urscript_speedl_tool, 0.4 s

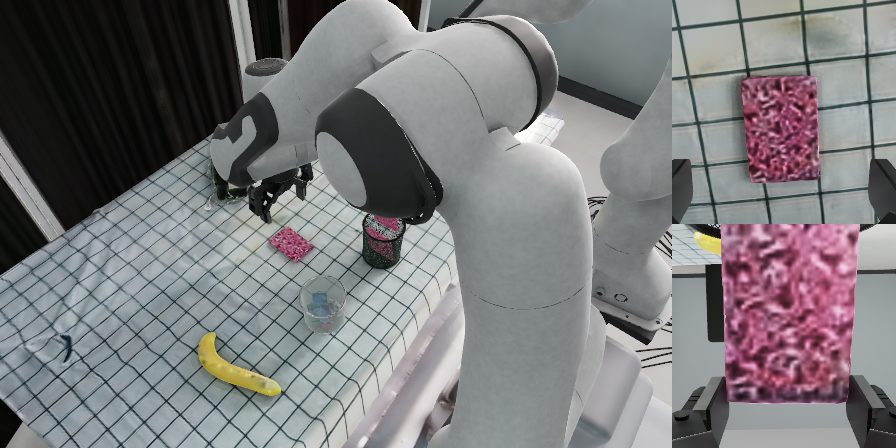R 94 697 649, -62 19 -76, 77 -1 -63, 55. L -111 764 683, 0 100 0, 71 0 70, 85. Camera 880, 0 77 64, 100 1 0

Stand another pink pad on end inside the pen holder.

speedl(in_tool([0.025, 0.001, 0.006, 0.00, 0.00, 0.01]), a=5) # right
rq_move(210) # right
speedl(in_tool([-0.001, 0.000, 0.000, 0.00, 0.00, 0.00]), a=5) # left
rq_move(1) # left
